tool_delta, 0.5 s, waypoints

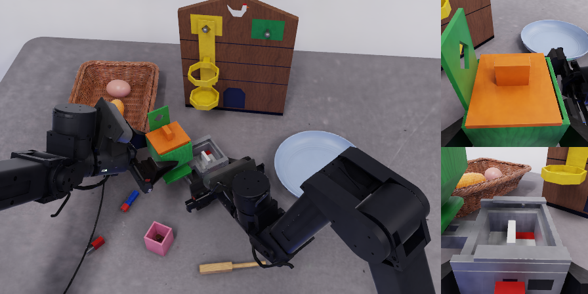R -25 688 526, -51 20 84, 86 0 52, 60. L -103 610 496, 77 44 47, 53 -2 -85, 64. Camera 743, 0 77 64, 100 0 0

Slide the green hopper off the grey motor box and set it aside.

R500500500500500500458 L507504485497502503459
